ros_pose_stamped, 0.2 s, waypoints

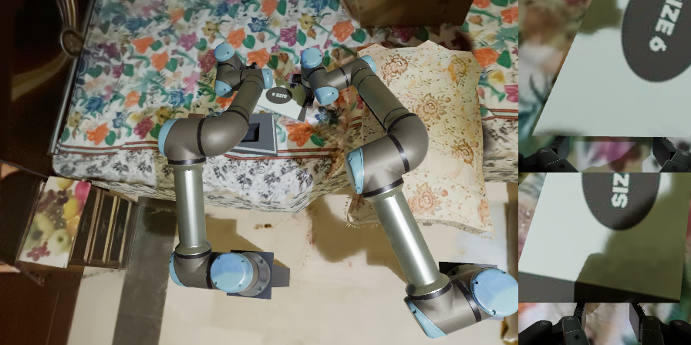R 734 164 20, 2 11 -99, 99 -15 0, 48. L 805 435 4, 1 -11 -99, -99 -12 0, 88. Camera -6 -6 1372, 28 26 -92, 7 -97 -25
right_pose: {position: {x: 0.7336, y: 0.1641, z: 0.0202}, orientation: {x: -0.757, y: -0.651, z: -0.043, w: 0.037}}
right_gripper: {position: 0.0483}
left_pose: {position: {x: 0.8049, y: 0.4345, z: 0.0040}, orientation: {x: 0.747, y: -0.662, z: 0.040, w: 0.038}}
left_gripper: {position: 0.0876}

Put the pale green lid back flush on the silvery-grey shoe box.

right_pose: {position: {x: 0.7321, y: 0.1679, z: 0.0239}, orientation: {x: -0.756, y: -0.651, z: -0.045, w: 0.039}}
right_gripper: {position: 0.0484}
left_pose: {position: {x: 0.8052, y: 0.4288, z: 0.0113}, orientation: {x: 0.745, y: -0.664, z: 0.043, w: 0.040}}
left_gripper: {position: 0.0875}
